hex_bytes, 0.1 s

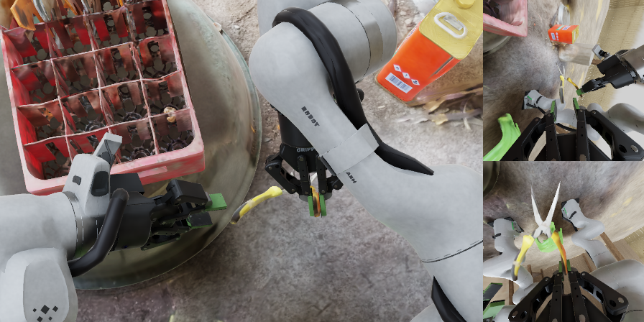R 168 914 180, 20 68 -70, 97 -24 5, 11. L 14 913 170, 83 52 20, 41 -82 41, 41. Camera 1442, 6 96 26, 100 -6 0

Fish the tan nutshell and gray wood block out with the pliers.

800800800800800800FEF7ED7E98717F1805801976
